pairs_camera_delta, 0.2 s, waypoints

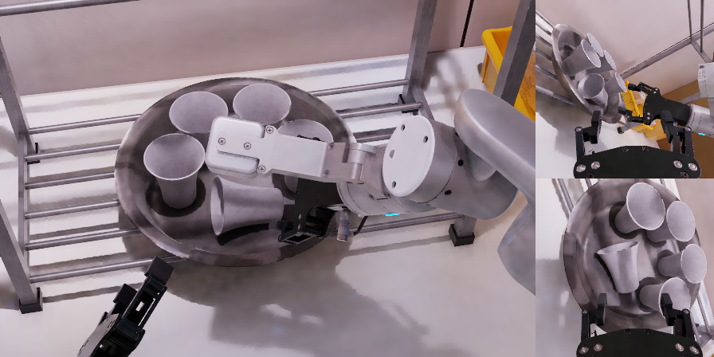R 22 12 823, -44 7 90, 18 -97 16, 63. L -109 94 710, 36 -73 58, 47 -40 -79, 69. Camera 782, 0 -63 -78

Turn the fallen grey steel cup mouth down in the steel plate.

R: position x=-6 y=-2 z=+1 rotation rx=-0.7 ry=+1.5 rz=-2.7 grip=-1 | L: position x=-1 y=+4 z=-4 rotation rx=-1.7 ry=+3.2 rz=-2.0
